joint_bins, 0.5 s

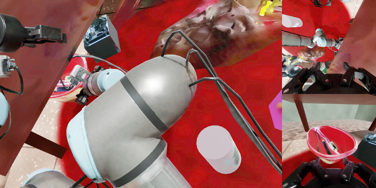R joints 133 -40 94 -196 -68 164, 433 478 46, 27 77 -57, 94 -33 0, 85. L joints 73 -127 113 -102 -82 -17, 365 316 409, 47 1 -88, -3 100 0, 88. Camera 1 -203 868, 39 44 -81, 18 -90 -40

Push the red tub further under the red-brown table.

130 132 119 133 126 130 246 128 128 128 128 128 128 255
